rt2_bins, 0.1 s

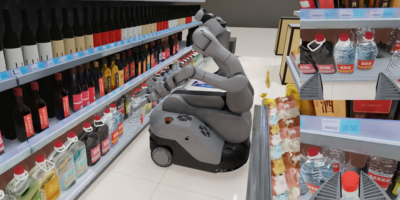R 495 -6 264, 84 31 -44, 34 -94 0, 39. L 339 268 299, 76 0 -65, -1 -100 0, 119. Camera -311 1663 905, 36 -87 -34, -92 -38 0

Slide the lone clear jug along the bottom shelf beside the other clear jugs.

0 128 128 128 128 128 128 255 128 128 128 128 128 128 1
